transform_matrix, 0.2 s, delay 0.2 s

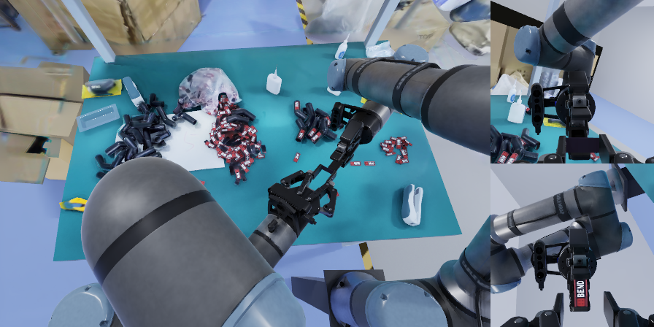R 321 -220 200, -74 66 10, -26 -15 -95, 41. L 291 -192 206, 74 -67 -10, -62 -73 29, 34. Camera 82 -2 761, 39 0 -92, -1 -100 0
right matrix: 0.615 -0.264 -0.743 0.321 0.734 -0.153 0.662 -0.220 -0.288 -0.952 0.100 0.200; gripper: 0.041
left matrix: 0.267 -0.618 0.739 0.291 0.152 -0.731 -0.666 -0.192 0.952 0.290 -0.101 0.206; gripper: 0.034

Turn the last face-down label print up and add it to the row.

right matrix: 0.615 -0.263 -0.743 0.309 0.734 -0.153 0.661 -0.210 -0.288 -0.953 0.099 0.203
left matrix: 0.269 -0.618 0.739 0.291 0.148 -0.732 -0.665 -0.192 0.952 0.289 -0.105 0.206; gripper: 0.000
